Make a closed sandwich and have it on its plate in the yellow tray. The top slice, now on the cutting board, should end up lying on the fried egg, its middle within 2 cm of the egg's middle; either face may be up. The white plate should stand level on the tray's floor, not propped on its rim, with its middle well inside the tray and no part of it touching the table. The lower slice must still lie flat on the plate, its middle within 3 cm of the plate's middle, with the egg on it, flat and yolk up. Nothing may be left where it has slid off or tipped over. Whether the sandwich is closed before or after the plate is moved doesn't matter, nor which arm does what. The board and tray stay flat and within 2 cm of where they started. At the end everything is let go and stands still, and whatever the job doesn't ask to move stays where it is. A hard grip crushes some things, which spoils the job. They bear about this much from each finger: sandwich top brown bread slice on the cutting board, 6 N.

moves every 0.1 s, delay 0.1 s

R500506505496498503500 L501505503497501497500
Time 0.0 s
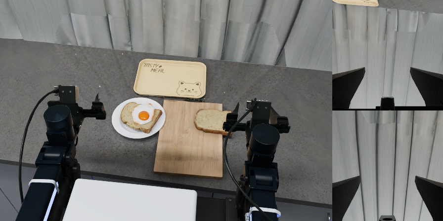C549 R560681412510503599401502510084 L438685426510515598401507509084

R500511511493496507500 L503511506493502494500
R499514516491494511500 L505513510491503490500
R498513518490493512500 L506513512490504489500
R498513519490492513500 L506511513491504488500
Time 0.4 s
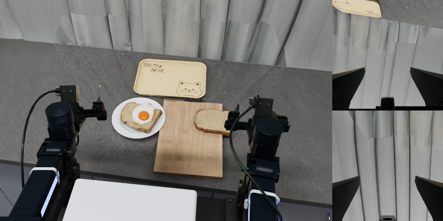C549 R561688416505517598400493507084 L439692428513527596402516509084

R498513520490492513500 L506510513491504488500
R498513520489492513500 L506510513491504487500
R498514520489492513500 L506510513491504487500
R498515520489492513500 L506511513491504488500
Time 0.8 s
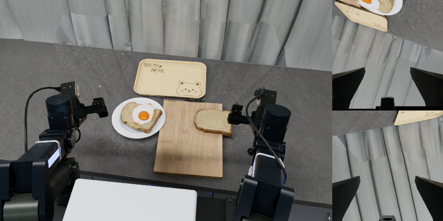C549 R561695423492534594403477500084 L441700432522539589406533508084

R498516520489493513500 L506512513491504488500
R498516520489493513500 L506513513490504488500
R498517519488493513500 L506513513490504488500
R498519517487493513500 L506514513490504488500
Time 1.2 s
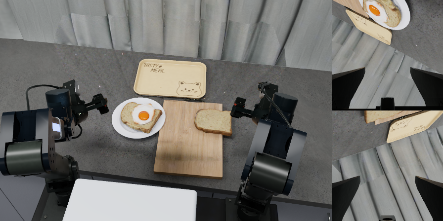C549 R561702431477547585408460498084 L443707436532549581413548505084

R497522516487492513500 L507515512490504488500
R497523515486492514500 L507516512489504488500
R496523514486492514500 L506517512489504488500
R496523513486492513500 L506519510488503488500
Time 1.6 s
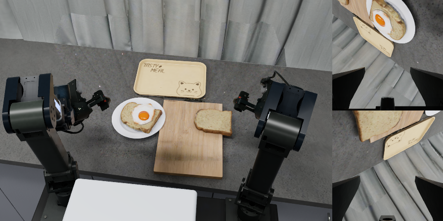C549 R561709438461556574417444499084 L446714441543556571421561500084

R495524512486492513500 L506520508488504488500
R495525510486492513500 L506521508488504488500
R494527508486492514500 L507523507488504488500
R493529505486493514500 L508525505487504488500
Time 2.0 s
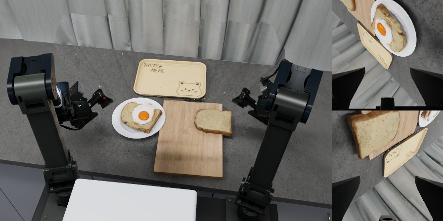C549 R561718444446560559427432503084 L448722444555559560431572492084

R491530503485493514500 L508526504487504488500
R490529501486493513500 L507526502488503488500
R490526498488493512500 L506523500490503490500
R490521496491494510500 L505519499492503491500
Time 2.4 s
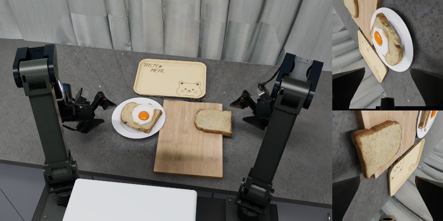C549 R560729447433559544438422510084 L450732446565559548441579483084

R492513496495496507500 L504511499495502494500
R493511497495497506500 L503509498496501495500
R493511498495497506500 L503509499496501495500
R493512497495497506500 L503510499495502496500
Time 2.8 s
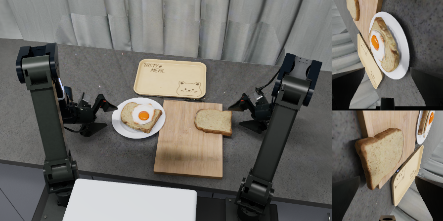C549 R558734447427557537443419513084 L452736447570557543446581479084

R493510497495497505500 L503509499496502496500
R494509497496497505500 L503509497496502496500
R493509497496498505500 L503508497497501496500
R493510496495498505500 L503507498497501496500
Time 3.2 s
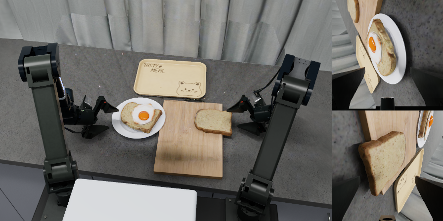C549 R558737447423555533446417515084 L452740447572557539449582475084

R494508497496498505500 L502506499497501497500
R495505497497499504500 L502504498498501498500
R495503497498499503500 L501502497
R496502497 L501502497
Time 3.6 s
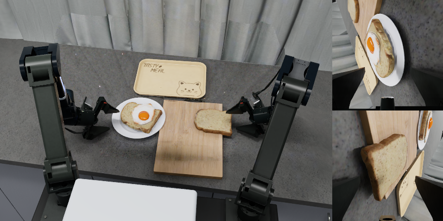C549 R557739447422554530449416517084 L453741447574556538450583474084

R496503497 L501501497
R495503497 L501501497
R496502497 L501501497
R497501497 L501501498
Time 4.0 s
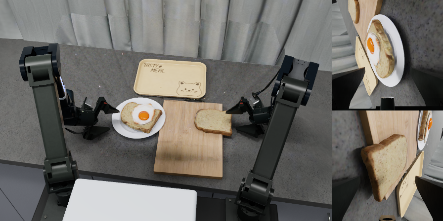C549 R557739447421554529449416517084 L453741447574556537451583474084

R498501498
hold
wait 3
R500502500 L500503499
R500505500 L500505499
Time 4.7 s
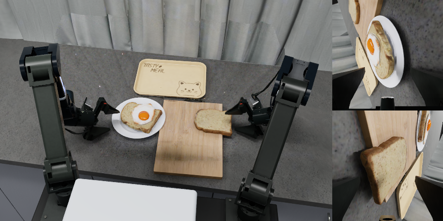C549 R556740446420553529450415518084 L453741446575556537451583473084

R500506501 L500506500
R501506501 L500505501
R501506501 L499505502
R501506502 L499505502
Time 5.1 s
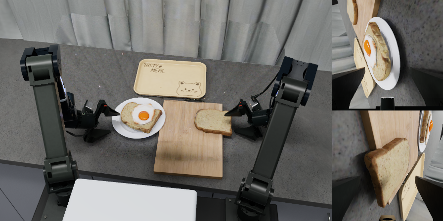C549 R556742446420553528450415519084 L453744446575556536451583473084

R501505502 L499505502
R501505502 L500505502
R501506501 L499505502
R501506501 L499506502
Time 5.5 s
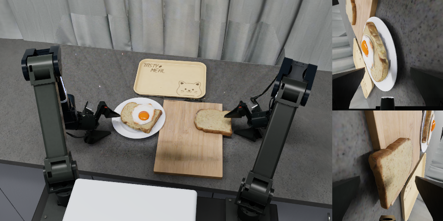C549 R556744446420552529451415518084 L453745446575555536452584474084

R501509500 L498509501
R502511499 L498511501
R500500500500500500500 L500500500500500500500
R500500500500500500500 L500500500500500500500
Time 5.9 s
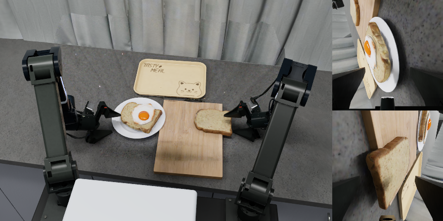C549 R555743447418549530454413517084 L454745447578551537455586477083

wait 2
R499500500 L501500500
R498499501 L502499501
R492499503 L507499504
R489499505 L510499507
R489499506 L510499508
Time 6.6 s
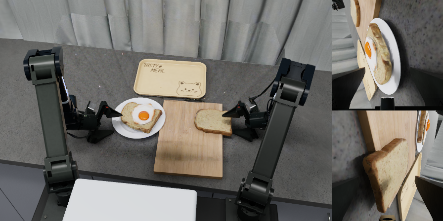C549 R553743447418548529455413518084 L456745447578551536455586476083

R493499507 L508499508
R495499506 L506500507
R495499505 L505500507
R495499505 L505501506
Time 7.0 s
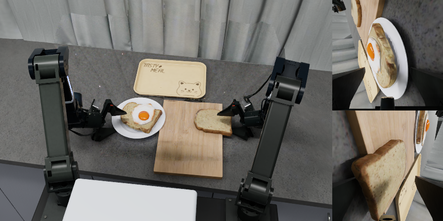C549 R549743448418549529455413518084 L460745449578551536455586476083

R495499505 L506500506
R496499504 L504500506
R499499503 L501500505
R501499503 L500501503
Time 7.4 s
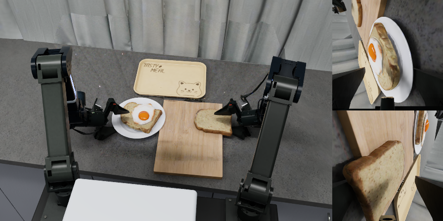C549 R547743449418549529455413518084 L462745450578551536455586476083

R502499502 L500501502
R502499502 L500501502
R502499502
R502499502
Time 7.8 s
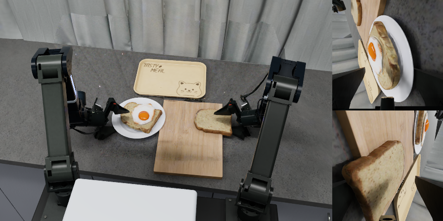C549 R547743449418549529455413518084 L462745450577552537454586476083

R501499502
hold
hold
hold
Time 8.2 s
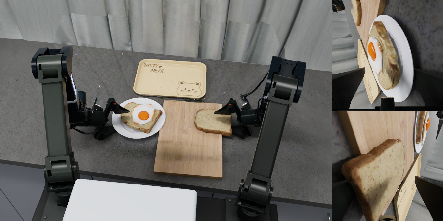C549 R547743450418549530454413518084 L462745451577552537454586476083

R502495500502500504460 L497498499501500499460
R503490499503500509460 L496496498501499497460
R504486498504500513460 L495493497502499495460
R502487496504499515470 L496491497503501494460
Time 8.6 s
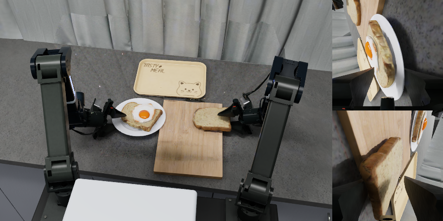C549 R548741450416545531458410515044 L460745450577551538455586475043

R500492497503499510483 L497490497504501493463
R499496497501500505494 L498489497504501493480
R499498499 L500490498504502494500
L502489499504503494500
